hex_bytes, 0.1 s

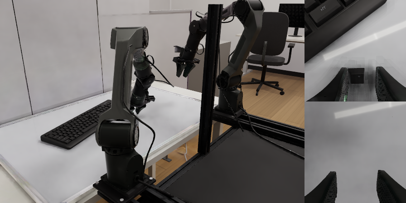R 141 320 1181, -27 96 6, 76 18 62, 39. L -84 451 1036, -24 87 44, 89 1 46, 26. Camera 480, 0 36 93, 100 0 0

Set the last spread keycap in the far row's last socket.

800800800800800800993805806802800800800BB2
